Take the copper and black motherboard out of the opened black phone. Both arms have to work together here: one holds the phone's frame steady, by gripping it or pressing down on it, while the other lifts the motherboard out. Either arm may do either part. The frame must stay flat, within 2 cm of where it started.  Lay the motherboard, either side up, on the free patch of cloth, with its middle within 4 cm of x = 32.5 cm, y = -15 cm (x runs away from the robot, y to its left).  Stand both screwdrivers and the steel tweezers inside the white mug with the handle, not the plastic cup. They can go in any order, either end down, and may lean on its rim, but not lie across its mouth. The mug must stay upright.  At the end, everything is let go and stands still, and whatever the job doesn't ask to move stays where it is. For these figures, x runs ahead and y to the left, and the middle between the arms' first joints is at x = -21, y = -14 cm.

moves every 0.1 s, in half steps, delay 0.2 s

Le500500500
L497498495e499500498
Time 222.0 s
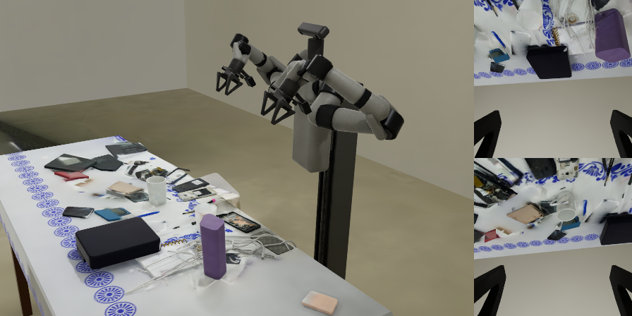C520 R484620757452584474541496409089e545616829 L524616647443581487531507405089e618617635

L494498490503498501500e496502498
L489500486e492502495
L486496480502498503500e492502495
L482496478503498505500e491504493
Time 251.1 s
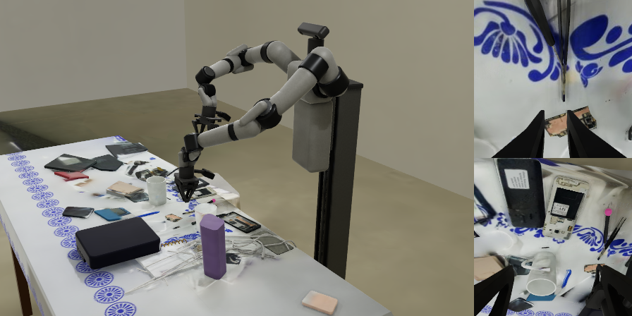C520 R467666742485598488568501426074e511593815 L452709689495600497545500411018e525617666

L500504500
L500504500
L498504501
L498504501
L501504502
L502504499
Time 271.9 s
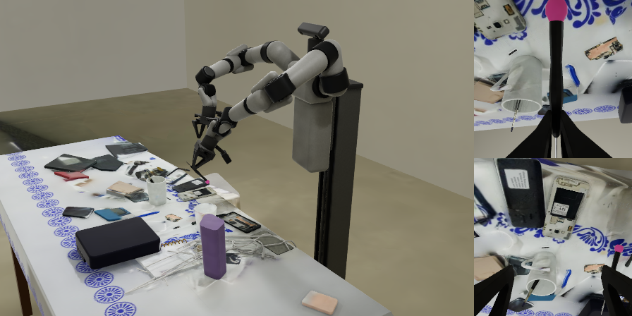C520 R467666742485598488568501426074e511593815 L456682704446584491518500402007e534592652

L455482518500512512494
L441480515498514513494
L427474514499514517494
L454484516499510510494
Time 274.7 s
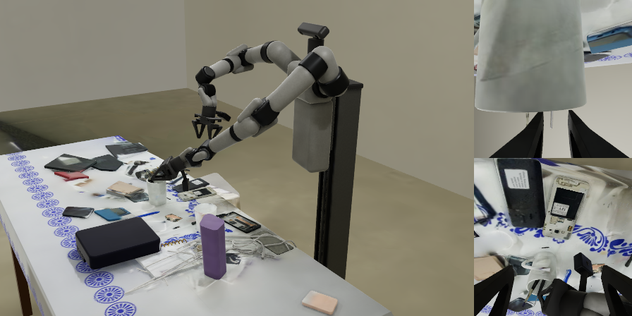C520 R467666742485598488568501426074e511593815 L417694709414550504495499400020e524618675

hold
L507498500
L515492498
L538476501
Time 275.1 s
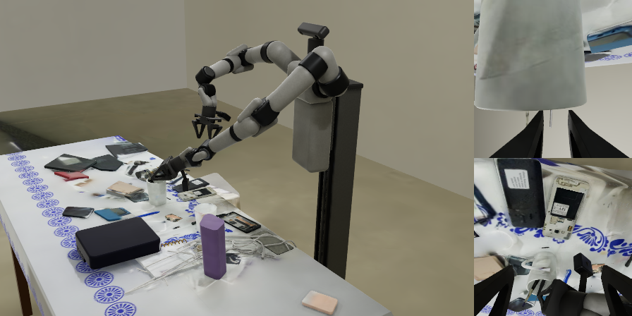C520 R467666742485598488568501426074e511593815 L417693709414551504495500400020e524617673

L551462488
L560464476499498494500
L562474463496496486500
L547486465494496487500
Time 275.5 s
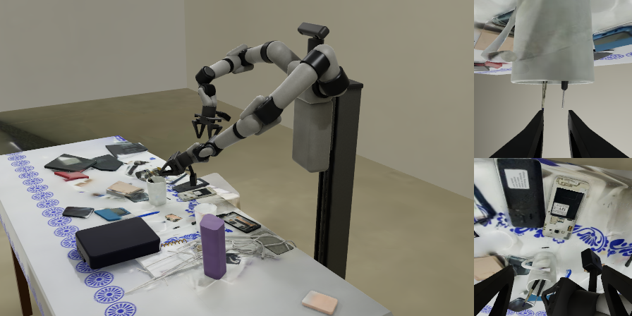C520 R467666742485598488568501426074e511593815 L429687710416553506494502400020e528611664

L549496466497496483500
L561504461498494478500
L561504466498496478500
L554510454499486479500
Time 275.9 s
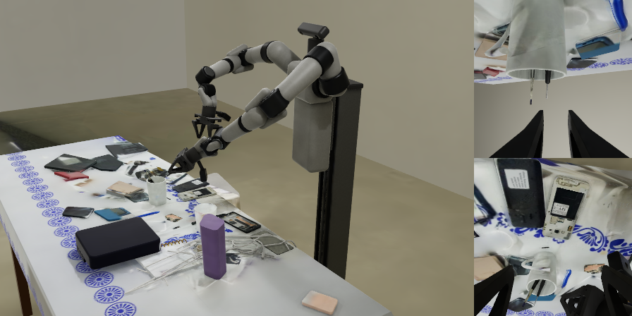C520 R467666742485598488568501426074e511593815 L438686706422562504496502400020e531605656

L559518451501480478500
L553520464502484480500
L551524460503480482500
L552524455503472482500
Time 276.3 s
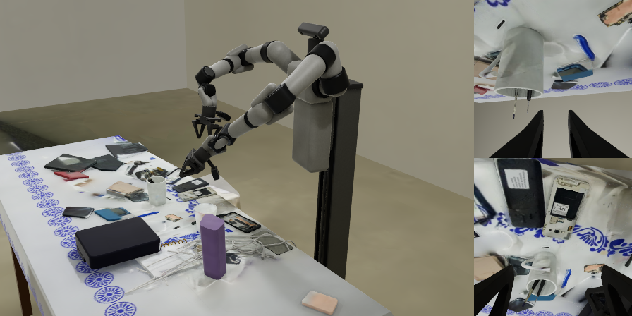C520 R467666742485598488568501426074e511593815 L449689698431572498506503400020e535600650

L541520468502480487500
L543522467502480487500e522510478
L554528463506474482500e527512475
L547526469505478485500
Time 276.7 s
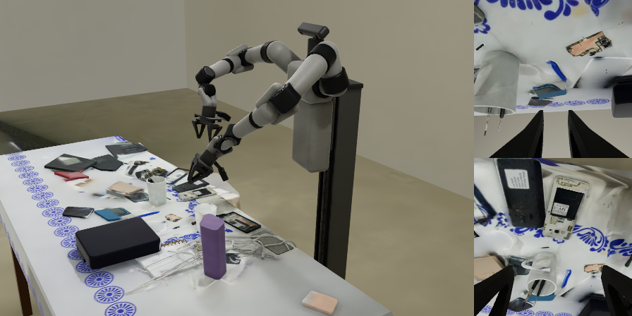C520 R467666742485598488568501426074e511593815 L456691691439578489521502402020e539600646

L541522464503478486500
L550524463504474484500
L543520474505480485500
L541522468503480486500
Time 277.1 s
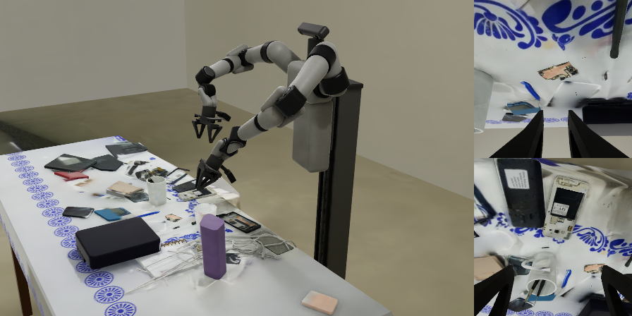C520 R467666742485598488568501426074e511593815 L466696685450585483537503407020e543601642

L544522469503478486500
L535518477503484489500
L530520480503486489500
L529522482503486489500
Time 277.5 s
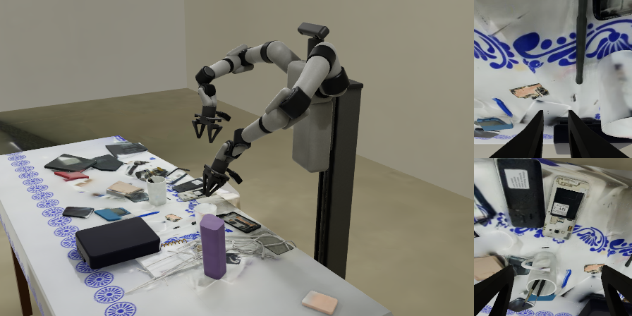C520 R467666742485598488568501426074e511593815 L473700679459589479548502412020e546602640

L526520485502488492500
L516522492501494495500
L510524497
L508526498501496497500
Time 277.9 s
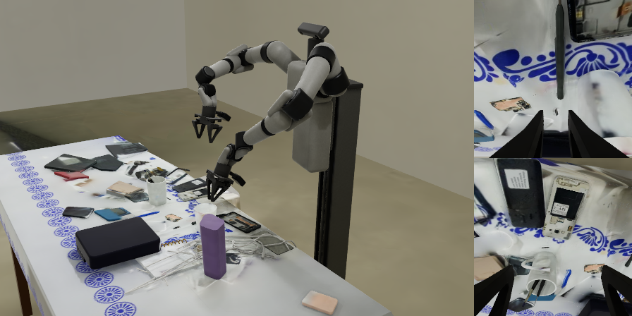C520 R467666742485598488568501426074e511593815 L476703677465591478553501416020e547603639

L507522496
L504516502
L503514501
L501514497
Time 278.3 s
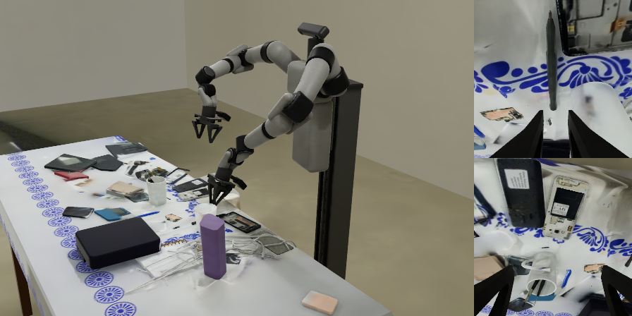C520 R467666742485598488568501426074e511593815 L478707676467592478555500417020e547605639

L502516499
L501516502
L501510502
L501504502
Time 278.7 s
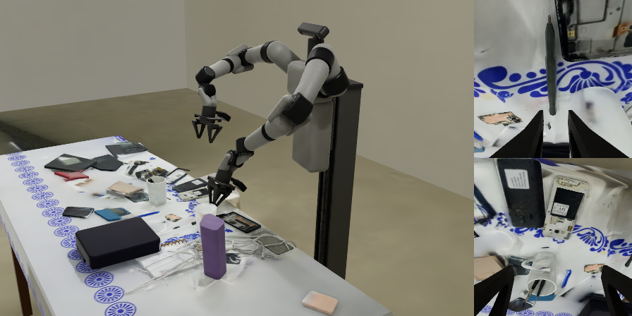C520 R467666742485598488568501426074e511593815 L478709675467592478556500417020e547606639

hold
hold
L500510500
L498518501
L498532501
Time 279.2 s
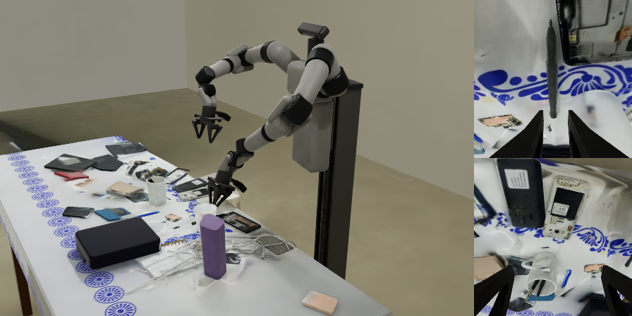C520 R467666742485598488568501426074e511593815 L477709675466591478556500417020e547608640

L499540503500498500500
L500536504
L501528506
L499520505
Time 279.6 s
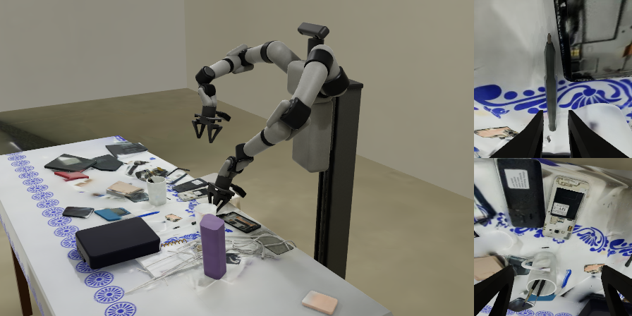C520 R467666742485598488568501426074e511593815 L478716675467592477556499417020e546611641

L498518501
L498516501
L498514501
L499508503500500500480
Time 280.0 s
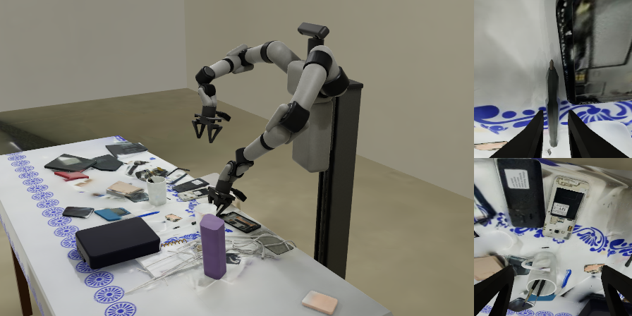C520 R467666742485598488568501426074e511593815 L478719676467592477556499417020e545614643

L499504503500500500480
L500502500500500500492
L501502497500498500494
L499502498500498500494
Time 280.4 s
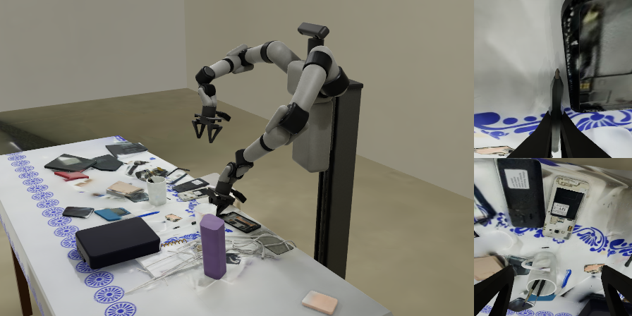C520 R467666742485598488568501426074e511593815 L478720676467592477556500417006e545614643

L499502498500500500494
L501492497
L501480497
L501458502502498499494
L498440501
L491442501503492498494
L483452503506486499494
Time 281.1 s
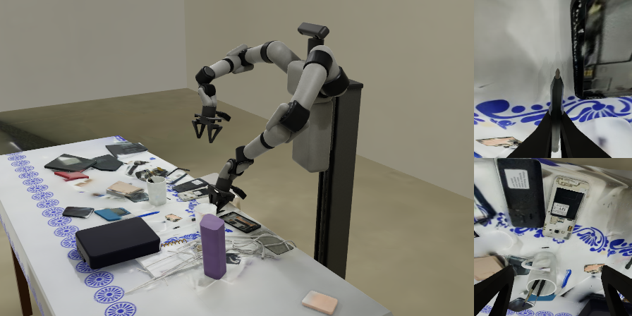C520 R467666742485598488568501426074e511593815 L478714678467592479556501417006e545612642

L477466512512480497494
L476474519519474496494
L470476520521470497494
L475480524522468494494
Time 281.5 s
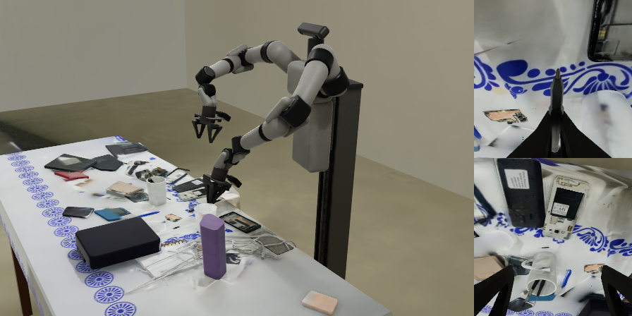C520 R467666742485598488568501426074e511593815 L471704679470594483569508428006e545609641

L475484529524468493494
L471480529523468496494
L474482523522468494494
L477484523521468492494
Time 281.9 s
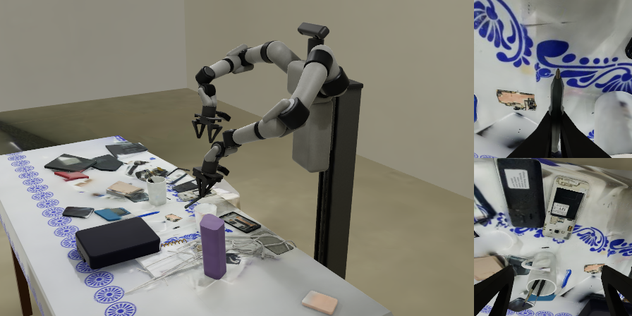C520 R467666742485598488568501426074e511593815 L465700683475596491582516444006e544611642

L474484523522468494494
L473482525525468494494
L475482524524468493494
L477484523524468493494
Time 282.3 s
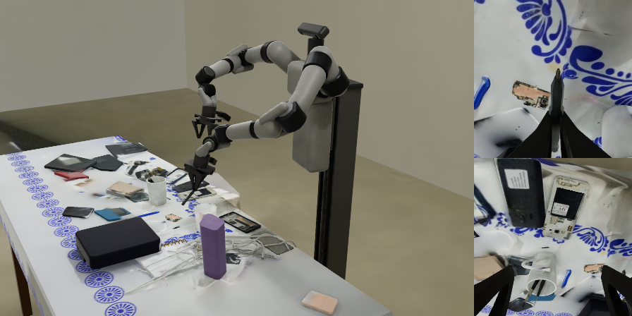C520 R467666742485598488568501426074e511593815 L459695688478598501592521467006e542614644

L476484526522468494494e492530514
L476484526522468494494
L477484528524470493494
L476482531526470493494
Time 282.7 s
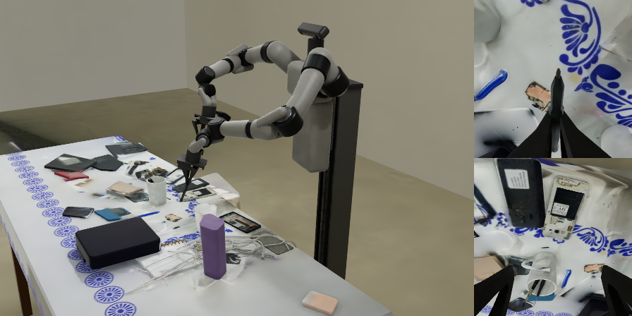C520 R467666742485598488568501426074e511593815 L452691691479597511597522493006e540619646

L473482525525468494494
L474484527525468494494
L472482531525468494494
L469478530525468494494
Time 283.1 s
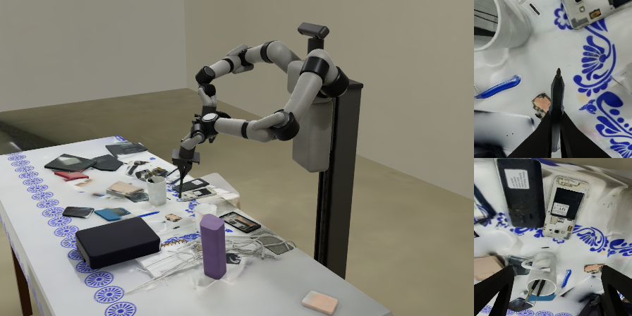C520 R467666742485598488568501426074e511593815 L447686695478595522597518518006e537623650

L467478531523470496494
L469478530523470496494
L472480531523472496494
L473480528521474497494
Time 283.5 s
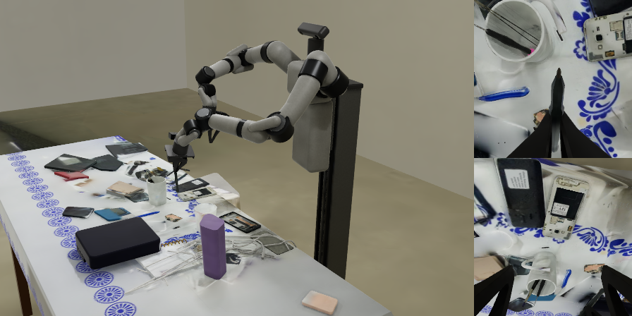C520 R467666742485598488568501426074e511593815 L440681700474591532590511542006e534626656

L478486525517478497494
L483488522514484496494
L490494518510490497494
L492496510508492498494
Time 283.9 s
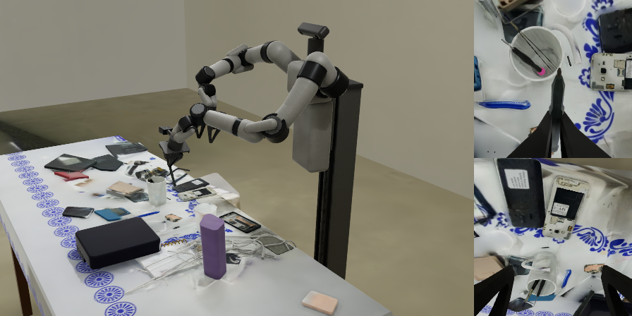C520 R467666742485598488568501426074e511593815 L435677704470588538583504556006e531628661

L497500507504496500494
L502504503
L504504502
L504502502
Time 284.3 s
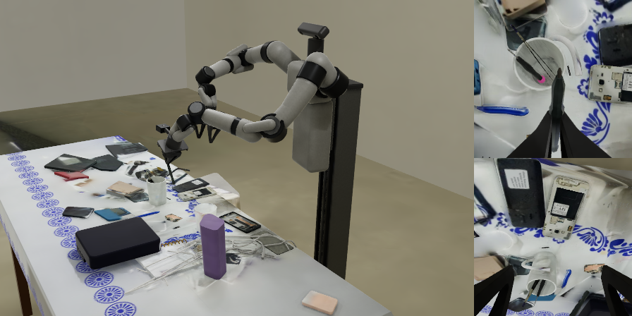C520 R467666742485598488568501426074e511593815 L433677705469587539581502559006e530629663

hold
L500500504
L500500504
L502500503
L499498505503498501494
L496498509507498503494
L488492519512494509494
L482488527518490515494
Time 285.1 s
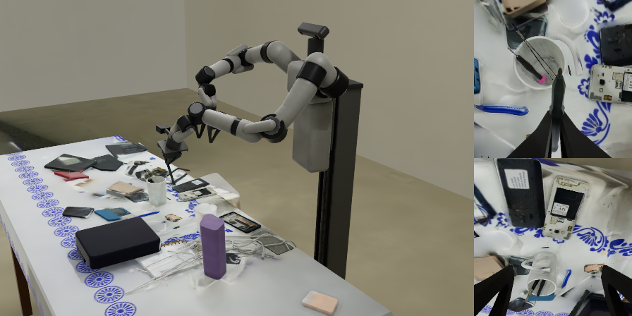C520 R467666742485598488568501426074e511593815 L433677704468586539580502560006e531631663

L474482539524486521494
L470482544528486523494
L470482546529486525494
L471480545529484525494
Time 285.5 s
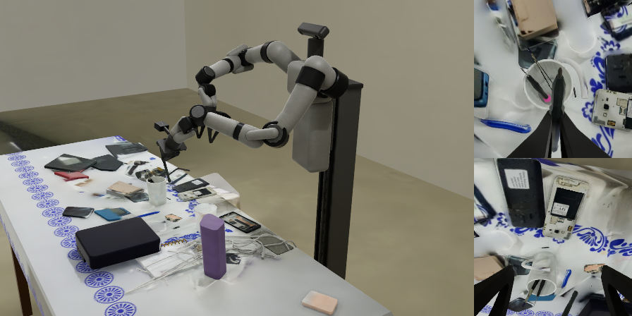C520 R467666742485598488568501426074e511593815 L428674709453575546573504568006e533638667

L474480542527486521494
L476482538525488518494
L480486529519490516494
L485492525515492514494
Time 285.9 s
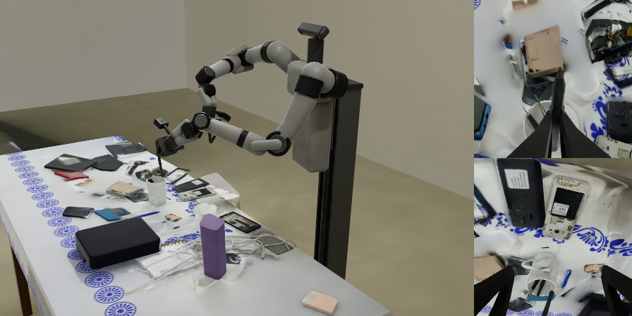C520 R467666742485598488568501426074e511593815 L422671716438559551565502576006e537646674

L491514517511494507494
L495532510507496503494
L500552504
L503560501
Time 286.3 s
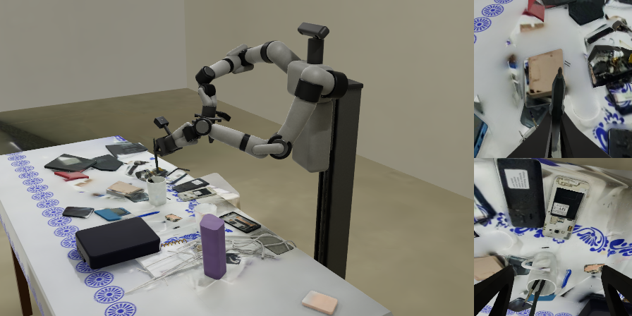C520 R467666742485598488568501426074e511593815 L420672719432551553561501579006e538650679

L503562498
L503562501
L503560501
L504558500
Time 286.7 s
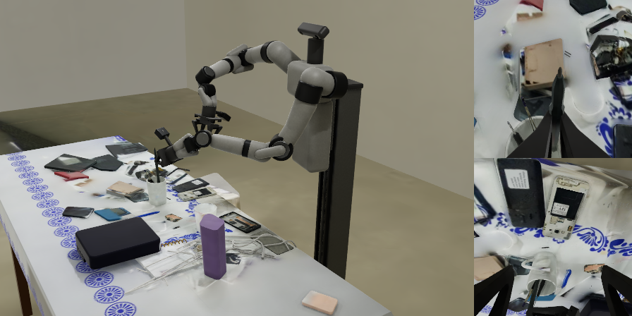C520 R467666742485598488568501426074e511593815 L420684719432551553561501579006e540652680

L503540501
L501526502
L498506504501500502515
L498500501501500502515
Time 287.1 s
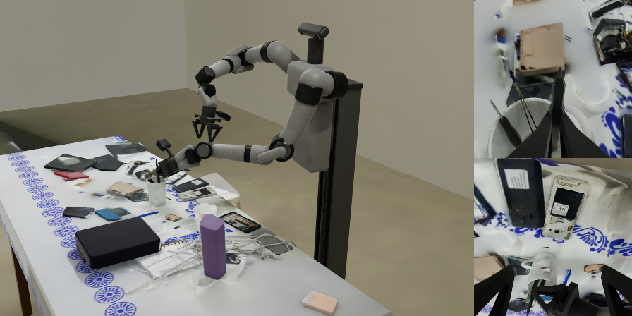C520 R467666742485598488568501426074e511593815 L421693719432551553561500579006e540652681

L498498501501500502513
hold
hold
hold
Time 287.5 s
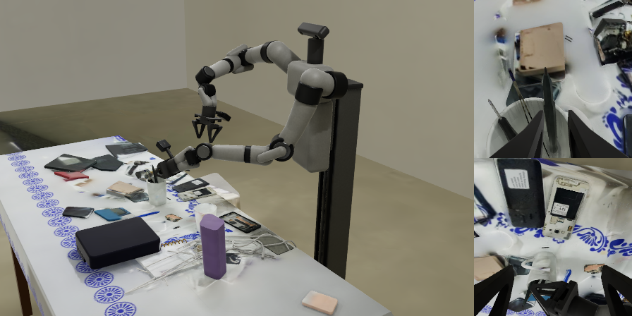C520 R467666742485598488568501426074e511593815 L421693719432551553561500579020e540652682

hold
L505496497
L512490493
L526474482
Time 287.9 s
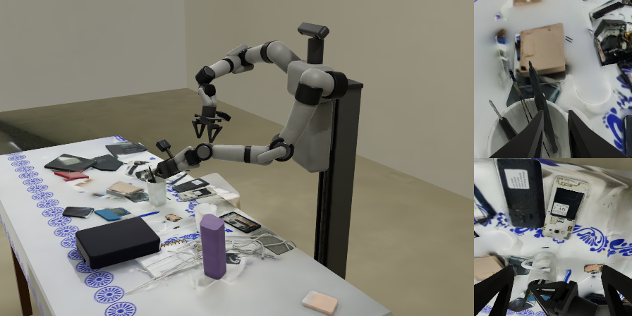C520 R467666742485598488568501426074e511593815 L421692719431550553561500579020e542653681

L539470472
L552470466
L557474463
L553480468
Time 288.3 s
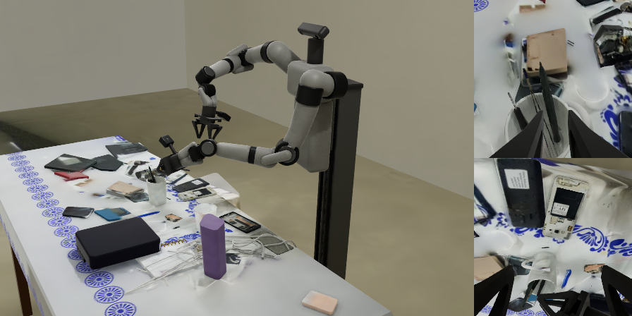C520 R467666742485598488568501426074e511593815 L426685713430549552560501580020e547656677

L548486471
L546488475
L539488479
L529492482
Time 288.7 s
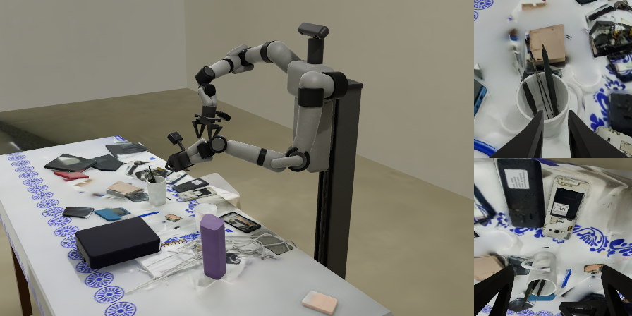C520 R467666742485598488568501426074e511593815 L435681707431549552561501579020e555659671

L522494487
L520494490
L518494491
L517496494
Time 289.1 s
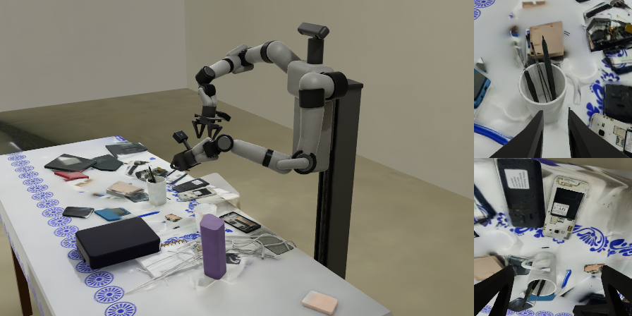C520 R467666742485598488568501426074e511593815 L439679704431550552561501579020e559660668

L516496495
L514496496
L513496494
L514496496
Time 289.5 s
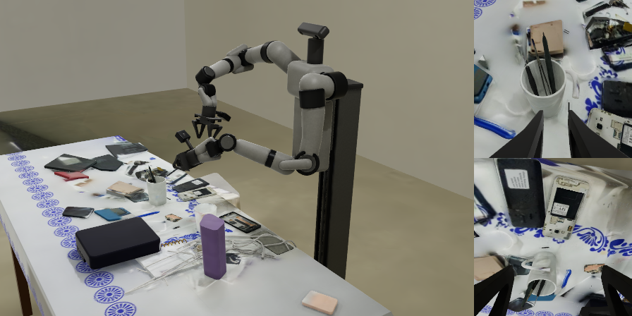C520 R467666742485598488568501426074e511593815 L441678702431550552561501579020e561660667

L512498497
L507498500
L505500501
L504500502
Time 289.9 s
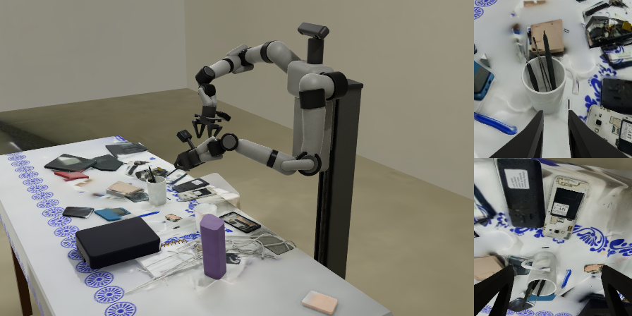C520 R467666742485598488568501426074e511593815 L443678701431550552561501579020e562660666

L504500502
L504500502
L504500502
L504500502
L504500502
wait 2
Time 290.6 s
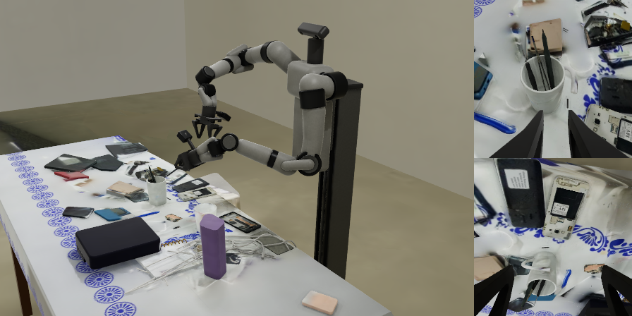C520 R467666742485598488568501426074e511593815 L443678701431550553561501579020e562660666

hold
hold
hold
hold
